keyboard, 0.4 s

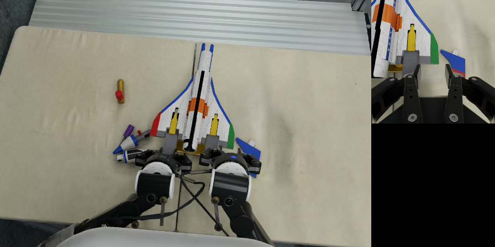R 109 823 278, 11 79 60, 99 0 -17, 42. L -45 867 290, 9 80 59, -99 0 15, 34. Camera 962, 0 92 40, 100 0 0

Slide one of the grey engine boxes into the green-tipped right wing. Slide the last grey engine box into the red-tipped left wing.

L> d2 w8 x34
